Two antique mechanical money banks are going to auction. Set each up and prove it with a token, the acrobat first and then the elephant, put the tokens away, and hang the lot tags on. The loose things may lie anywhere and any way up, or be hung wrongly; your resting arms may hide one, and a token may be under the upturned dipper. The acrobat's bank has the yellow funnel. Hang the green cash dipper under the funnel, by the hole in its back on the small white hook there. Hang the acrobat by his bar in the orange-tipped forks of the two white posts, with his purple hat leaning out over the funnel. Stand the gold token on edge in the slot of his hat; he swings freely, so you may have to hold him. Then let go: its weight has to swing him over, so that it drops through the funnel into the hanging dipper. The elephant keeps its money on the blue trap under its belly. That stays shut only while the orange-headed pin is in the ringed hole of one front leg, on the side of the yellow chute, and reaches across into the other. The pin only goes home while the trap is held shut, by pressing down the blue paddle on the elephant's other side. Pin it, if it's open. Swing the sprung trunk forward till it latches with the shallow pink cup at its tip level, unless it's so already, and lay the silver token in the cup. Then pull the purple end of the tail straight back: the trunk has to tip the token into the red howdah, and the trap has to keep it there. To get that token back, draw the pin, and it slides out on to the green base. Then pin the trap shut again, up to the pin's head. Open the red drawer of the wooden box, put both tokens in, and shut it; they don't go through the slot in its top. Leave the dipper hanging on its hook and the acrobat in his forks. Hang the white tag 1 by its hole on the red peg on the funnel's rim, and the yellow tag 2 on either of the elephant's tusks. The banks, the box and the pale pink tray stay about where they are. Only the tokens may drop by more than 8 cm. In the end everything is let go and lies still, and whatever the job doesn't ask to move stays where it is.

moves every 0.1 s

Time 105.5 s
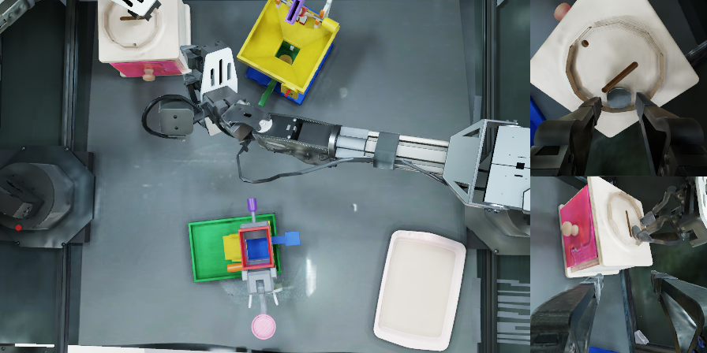C587 R460679308434546559510427567044 L438688339508599507424502565037

R493490490500498503500 L500496500
R493490489500498503500 L500496500
R493490489500497503500 L500496500
R493491489500497502500 L500496500
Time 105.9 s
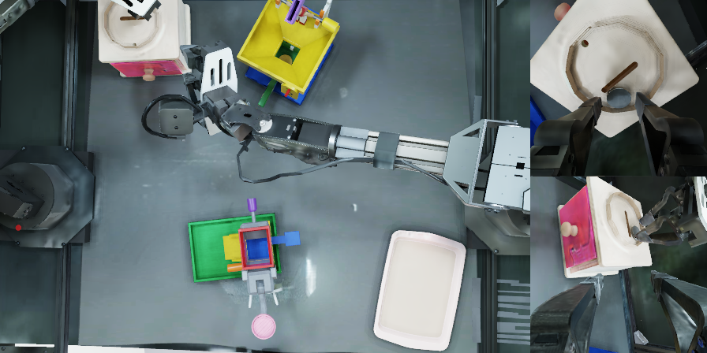C587 R460679308434545560510427567044 L438688339508599507424502565037

R493491489500498502500 L500496500
R493491489500498502500 L500497500
R493490489500497503500
R492490489500497503500
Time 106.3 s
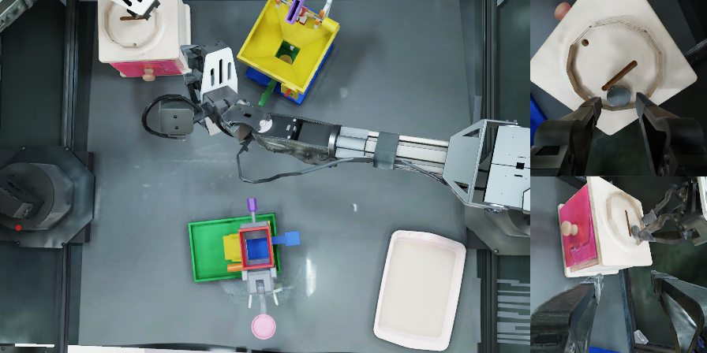C587 R460679309434546560510427567044 L438687339509599508424502565037

R492490489500497503500
R493491489500498502500
R493491489500498502500
R493491489500498503500 L500502501
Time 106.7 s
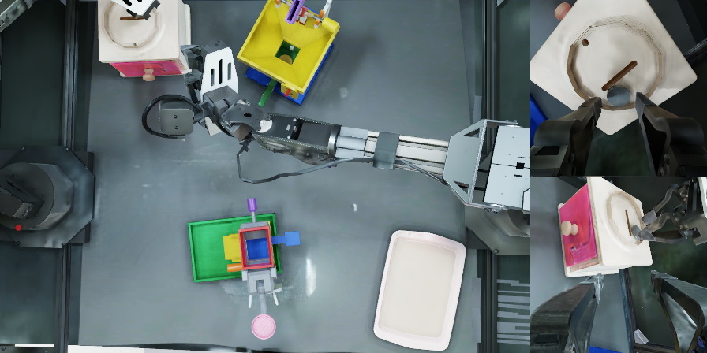C587 R460679309434546560510426567044 L438687339509599508424501565037

R492490489500497503500 L500505500
R492491489500497503500 L500508500
R493491489499497502500 L500509500
R493491489499498502500 L500510500
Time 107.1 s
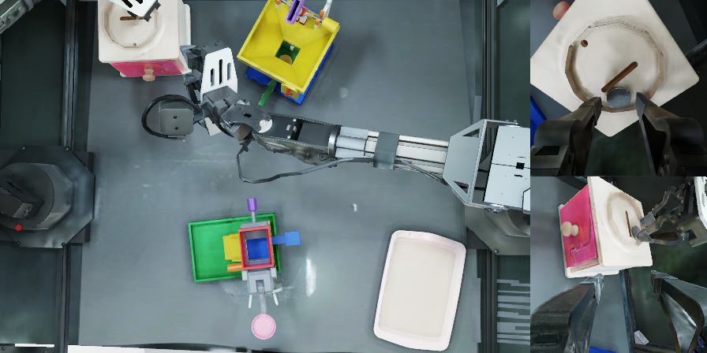C587 R460679308434546559510427567044 L438688339509599509424501565037

R493490489500498503500 L500511500
R493490490500498503500 L499510500
R492490489500497503500 L500508500
R493491489500497503500 L500507500
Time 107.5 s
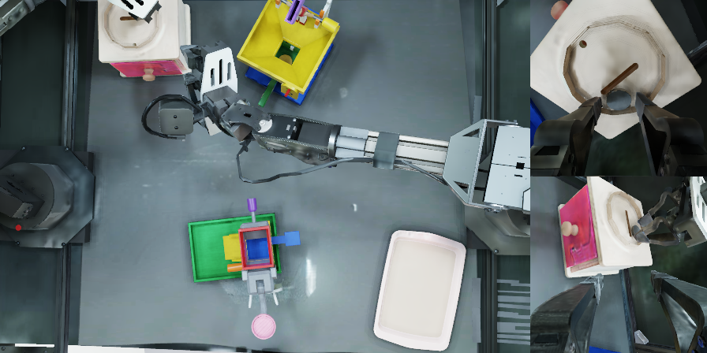C587 R460679308434546559510427567044 L438689339509599509424501565037

R493491489500497503500 L499506500
R493491490500498502500 L499506500
R494491490 L500506500
R494492489500498502500 L499506500
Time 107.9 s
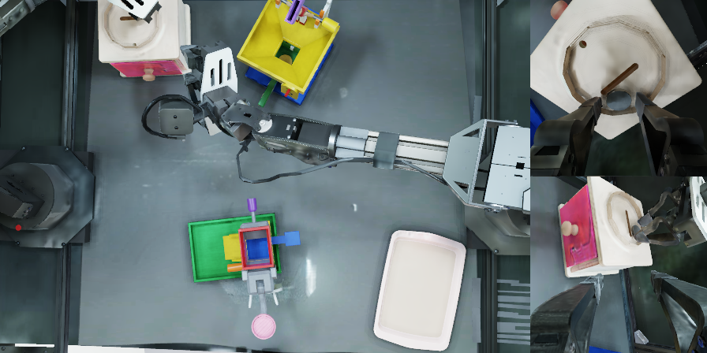C587 R460679309434546560510427567044 L438690339509599509424501565037

R493490489500498503500 L500506500
R493491489500497503500 L500506500
R493491489500497503500 L500506500
R493491489500497502500 L500506500
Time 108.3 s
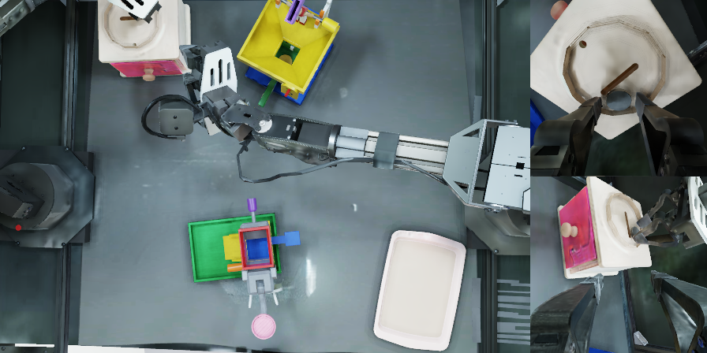C587 R460679308433545559510426567044 L438690339509599509424501565037

R494491489499498502500 L500506500
R494491490499498502500 L500504500
R493491490500498503500 L499504500
R493490490500498503500 L499503500
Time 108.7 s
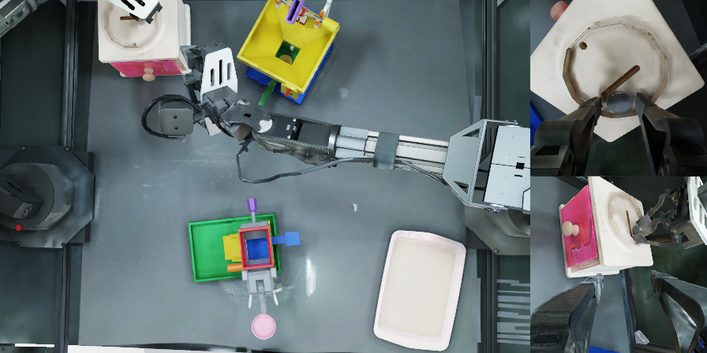C587 R460679308434546559510427567044 L438690339509599508424502565037

R493490490500498503500 L499502500
R493491489500498502500
R493491489500498502500
R493491489500497503500
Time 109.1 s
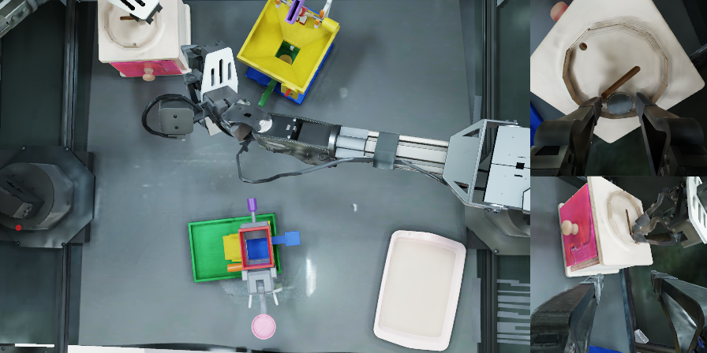C587 R460679309434546560510427567044 L438691339509599508424502565037

R492490489500497503500
R493491489500497503500
R493491489500498502500
R493491489500498502500
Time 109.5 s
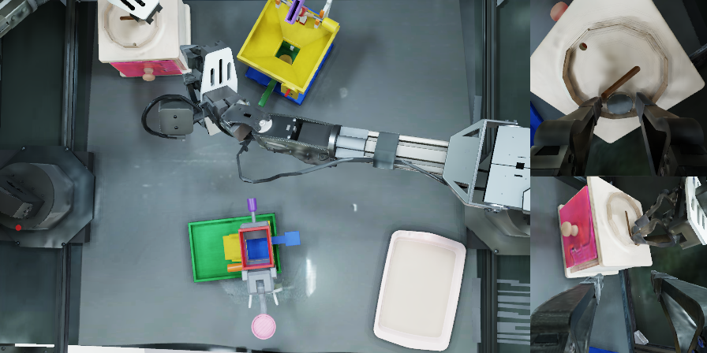C587 R460679309434545560510427567044 L438691339509599508424502565037

R493490489500497502500 L500502501
R492491488500497503500 L500504501
R492490489500497503500 L500505501
R493491489500497503500 L500504501
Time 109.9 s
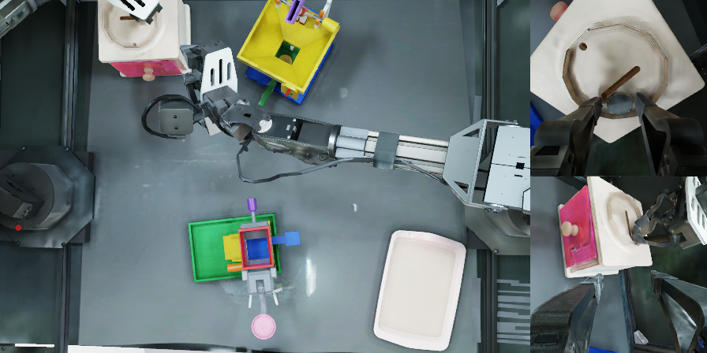C587 R460679309434545560510426567044 L438691339509599508424502565037

R493491489500498502500 L500503501
R494492489499498502500 L500503501
R493491489500498502500 L500503501
R492490489500497503500 L500503501
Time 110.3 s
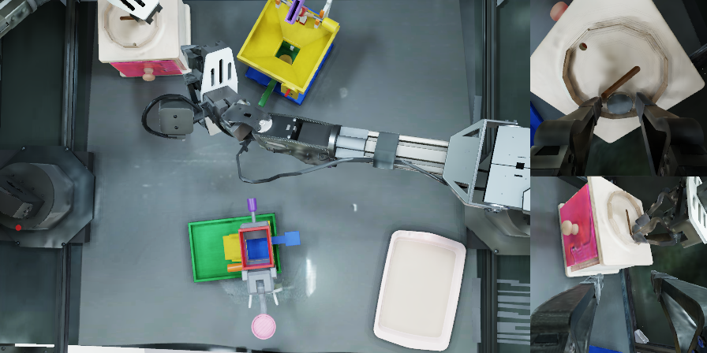C587 R460679309434546560510427567044 L438691339509599508424502565037

R492489489500497503500 L500503501
R492490489500497503500 L500503501
R493491489500498503500 L500503501
R493491489500498503500 L500503501
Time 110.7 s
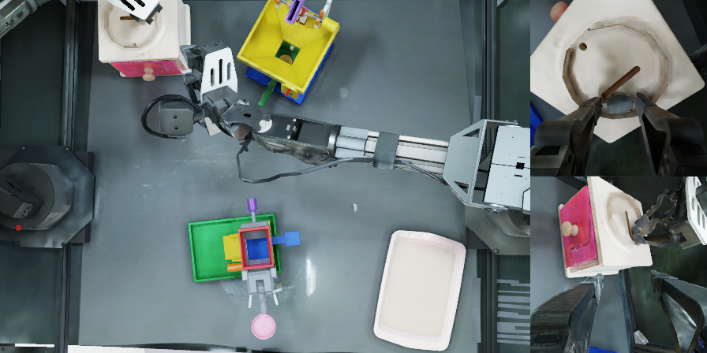C587 R460679309434545560510427567044 L438691339509599508424502565037

R493491489500498502500 L500503501
R493492489499497502500 L500503501
R493490489500497503500 L500503501
R492490489500497503500 L500503501
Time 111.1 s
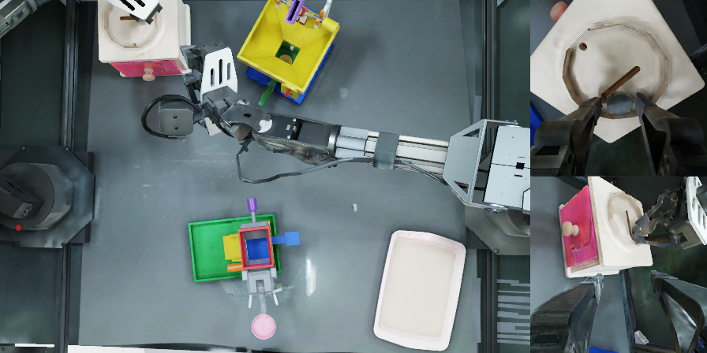C587 R460679308434546559510427567044 L438691339509599508424502565037

R493491489500498503500 L500503501
R493491489500498502500 L500503501
R493491489500498502500 L500503501
R493491489500497502500 L500503501
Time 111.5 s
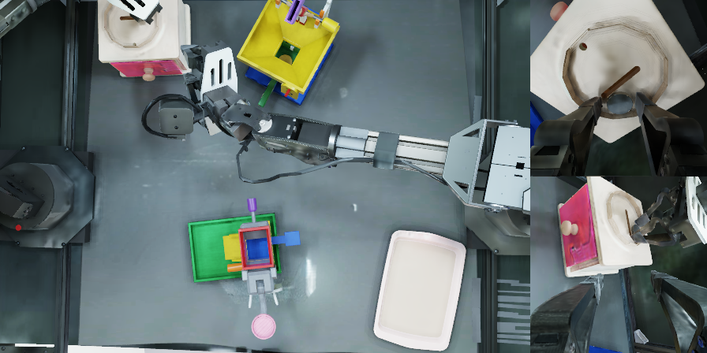C587 R460679309434546560510427567044 L438691339509599508424502565037

R492491489500497503500 L500503501
R492491489500497503500 L500503501
R493491489500497503500 L500503501
R493491489500498502500 L500503501
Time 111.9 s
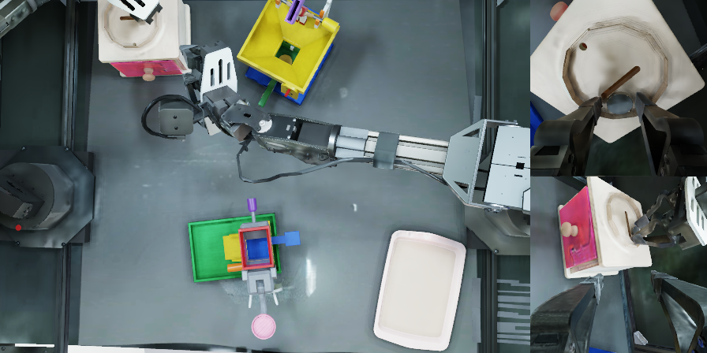C587 R460679309434545560510426567044 L438691339509599508424502565037

R494492489499498502500 L500503501
R493492489500497502500 L500503501
R492491489500497503500 L500503501
R493490489500497503500 L500503501
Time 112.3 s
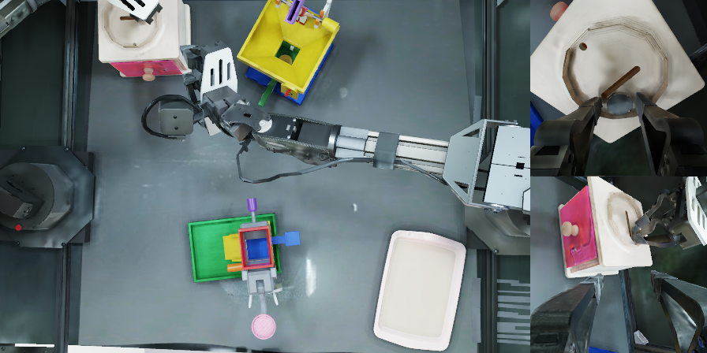C587 R460679308434545559510427567044 L438691339509599508424502565037

R493490489500498503500 L500503501
R494491489500498502500 L500503501
R493492489500498502500 L500503501500500500463
R493490489500497503500 L500502501500500500463
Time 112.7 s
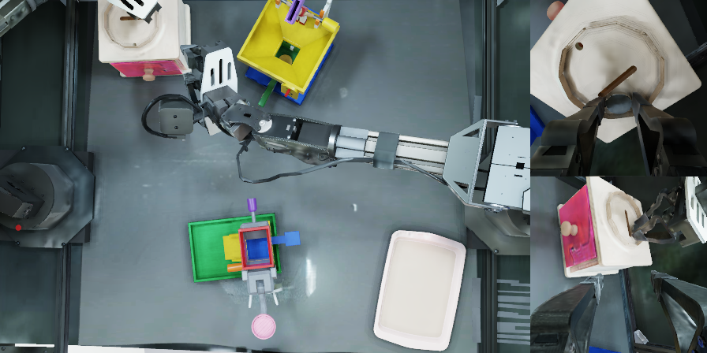C587 R460679309434545560510427567044 L437691340509599509423501564028

R493491489500497502500 L502502499499500500472
R493492489499497502500 L502502499499500500472
R493490489500498503500 L502502499499500500472
R493490490500498503500 L502502499
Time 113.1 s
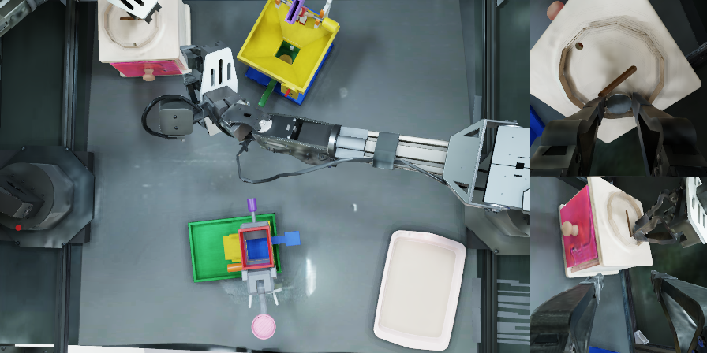C587 R460679308434546560510427567044 L437691340509599509423501564028

R493490490500498503500 L502502499
R493490489500497503500 L502502499
R493490489500497503500 L502502499
R493492489500497502500 L502502499
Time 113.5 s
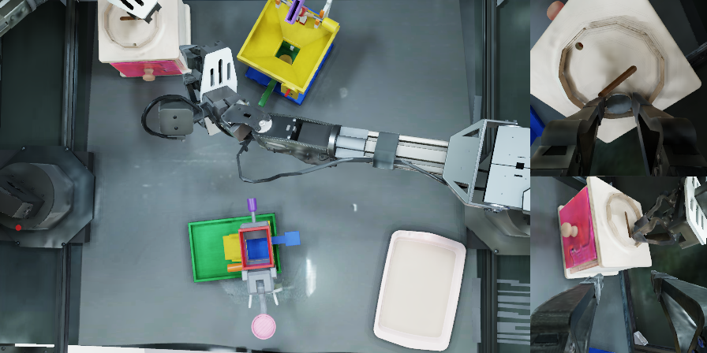C587 R460679308434545559510426567044 L437691340509599509423501564028

R494492489499498502500 L502502499
R494492489499498502500 L502502499
R494491490500498502500 L502502499
R493489490500498503500 L502502499
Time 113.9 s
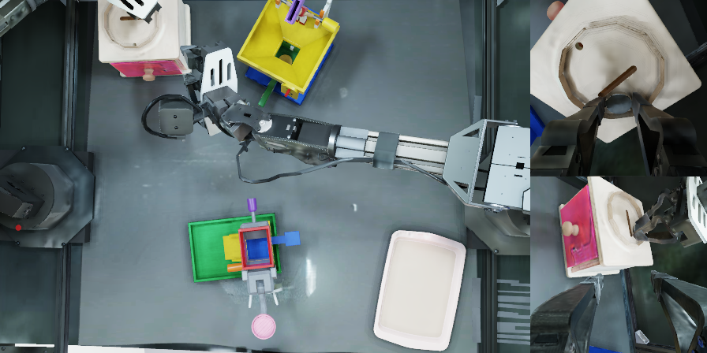C587 R460679308434546559510427568044 L437691340509599509423501564028

R493490489500497503500 L502502499
R493490489500497503500 L502502499
R493491490500498502500 L502502499
R494491490500498502500 L502502499
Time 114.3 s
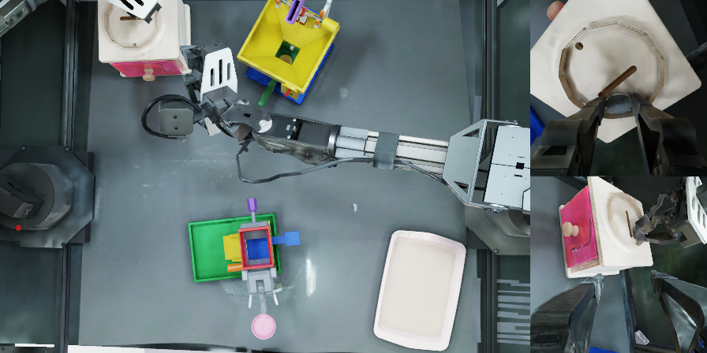C587 R460679308434546559510427567044 L437691340509599509423501564028

R493491490500498502500 L502502499
R493490489500497503500 L502502499
R493490489500497503500 L502502499
R493490489500497503500 L501497499
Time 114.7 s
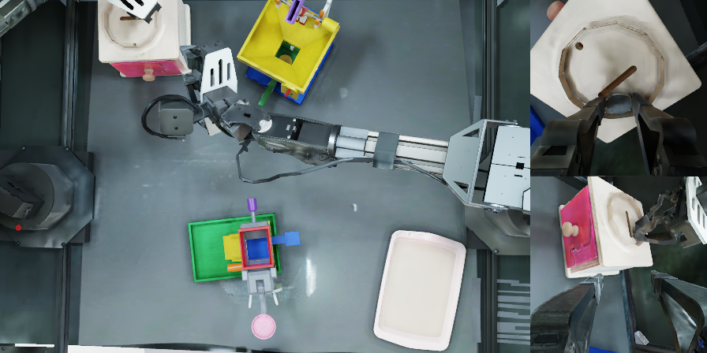C587 R460679308434546559510427567044 L437691340509599509423501564028

R493490490500498503500 L501491498
R494491490500498502500 L500486496
R494490490500498502500 L500481497
R493490489500498503500 L500472496
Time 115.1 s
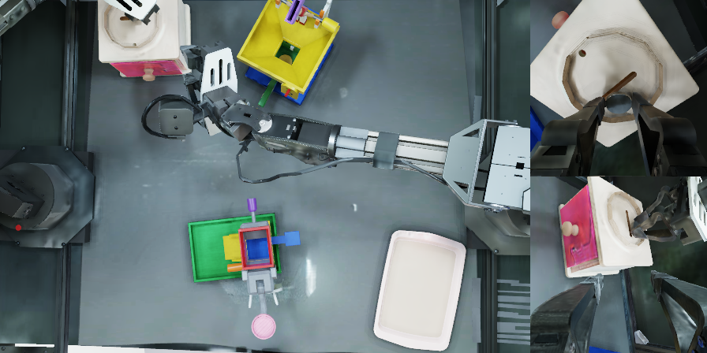C587 R460679308434546559510427567044 L436690338507600506423501564028

R493489489500498503500 L499463495502500498490
R493490489500497503500 L500470497502500497490
R493490489500497503500 L502480500503500498490
R493491489500497502500 L503487501502500498490
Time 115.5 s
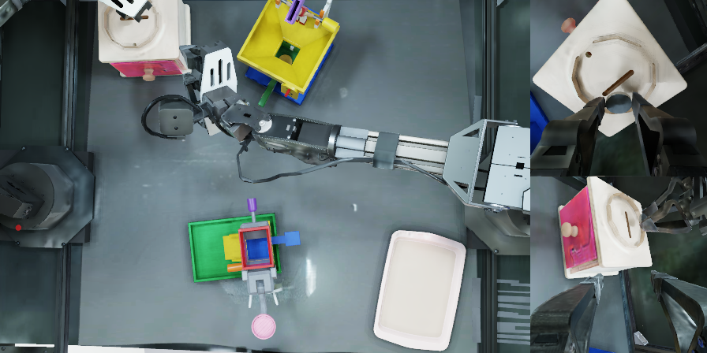C587 R460679308434545559510426567044 L435684336507600506423501564028

R494492489499498502500 L504488501
R494491489500498502500 L504488501
R493491490500498503500 L504488502502500498490
R493490489500497503500 L504488502502500498490
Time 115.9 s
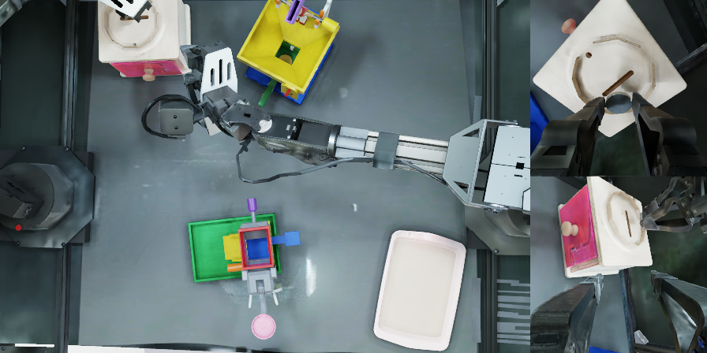C587 R460679308434546560510427567044 L435684336507600506423501564028

R493491489500497503500 L504489502502500498490
R493490489500498502500 L504489502502500498490
R494492490 L504489502502500498490
R493490489500498502500 L504489502502500498490
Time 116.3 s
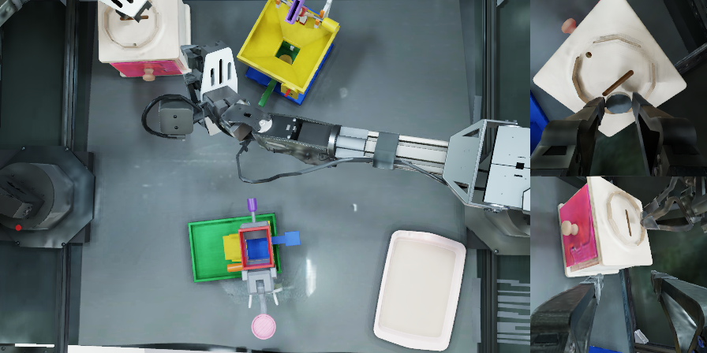C587 R460679309434546560510427567044 L435684336507600506423501564028

R492489489500497503500 L504489502502500498490
R492490489500497503500 L504489502502500498490
R492491489500497503500 L504489502502500498490
R493489489500497503500 L504489502502500498490
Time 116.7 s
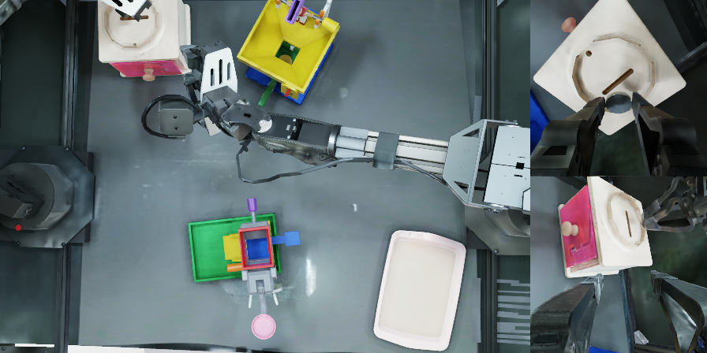C587 R460679308434546559510427567044 L435683337507600506423501564028

R493490489500498503500 L503491501
R493490489500498503500 L502494500
R493490489500498503500 L501497499
R493490489500497503500 L502498499
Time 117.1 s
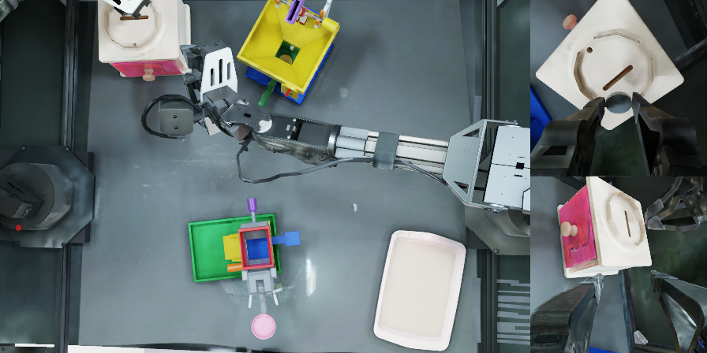C587 R460679309434545560510426567044 L435682337508599507423501564028

R493491489499497502500 L501498500
R493492489499498502500
R494491490500498503500 L502499499
R493490490500498503500
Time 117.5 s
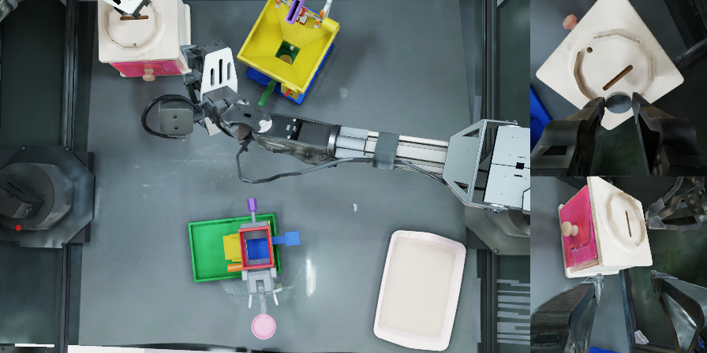C587 R460679308434546560510427567044 L435681337508599507423501564028

R493491489500497502500
R493490489500497502500
R493490489500497503500
R493490489500498503500
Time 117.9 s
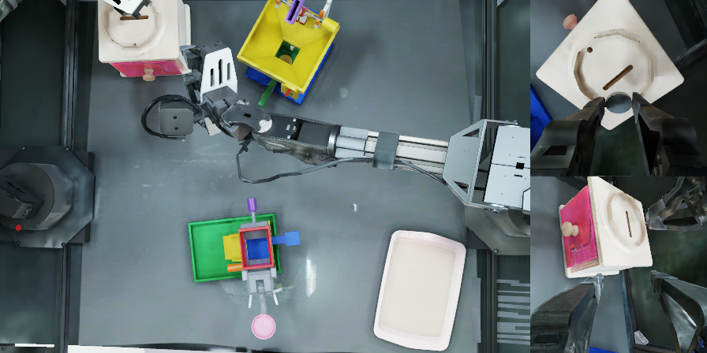C587 R460679308434546559510427567044 L435681337508599507423501564028

R493491490500498503500
R493490489500498503500
R493490489500497503500
R493492489500497502500
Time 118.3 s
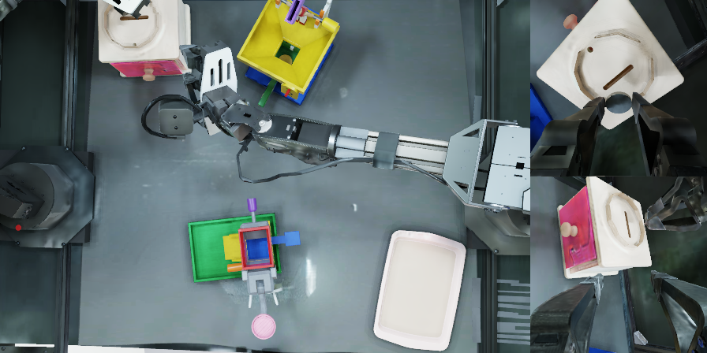C587 R460678308434545560510426567044 L435681337508599507423501564028

R502489479493500501500
R510488470486503499500
R516482461482505499500
R518477456480506499500
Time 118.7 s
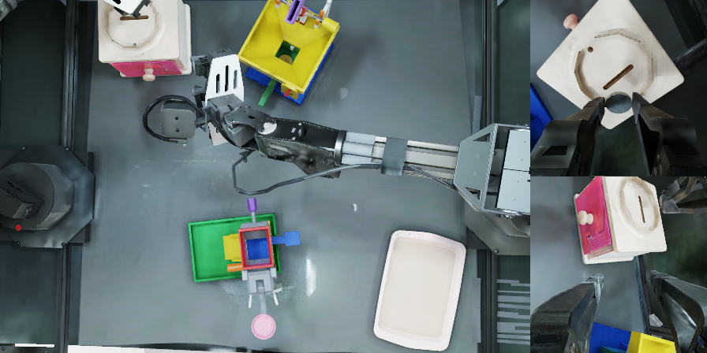C587 R465679302440557556511437577044 L435681337508599507423502564028

R520479455479506499500
R520480456479506499500
R520479458479506499500
R521480458479506498500
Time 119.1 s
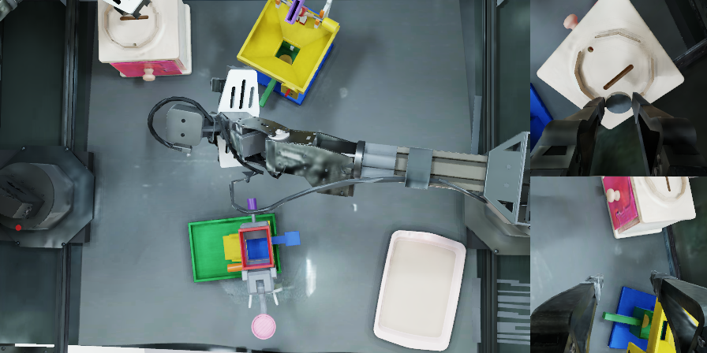C587 R474677291450574545517457589044 L435681337508599507423502564028

R519479458480505499500 L504497485500508500490
R517477459481505500500 L507494472501514500490
R509478469487503502500 L505497472500513500490
R510479470487503501500 L505500468499514501490
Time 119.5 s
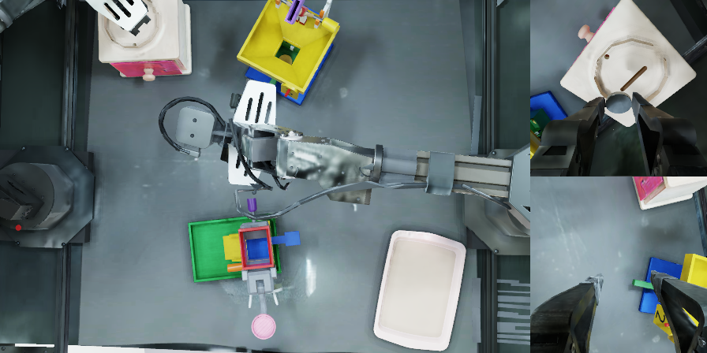C587 R481676281458584533523475594044 L438678330510599508432501573028

R512479467485503501500 L504501465498517501490
R509479472488503502500 L504501469499515501490
R509478471487503502500 L505501466499515501490
R512480468485504501500 L504501462498517502490
